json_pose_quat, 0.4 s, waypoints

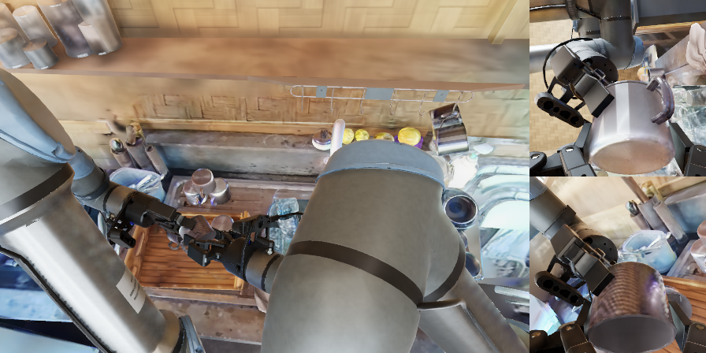R 353 215 216, 43 85 -30, 59 -52 -61, 67. L 362 224 217, -27 -96 -7, 10 4 -99, 67. Camera 70 1 870, 57 10 -82, 11 -99 -5
{"right": {"position": [0.353, 0.215, 0.216], "rotation": [0.462, -0.792, -0.159, -0.367], "gripper": 0.067}, "left": {"position": [0.362, 0.224, 0.217], "rotation": [0.065, -0.131, -0.719, 0.679], "gripper": 0.067}}

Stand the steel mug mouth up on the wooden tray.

{"right": {"position": [0.353, 0.214, 0.216], "gripper": 0.036}, "left": {"rotation": [0.065, -0.131, -0.720, 0.679], "gripper": 0.087}}
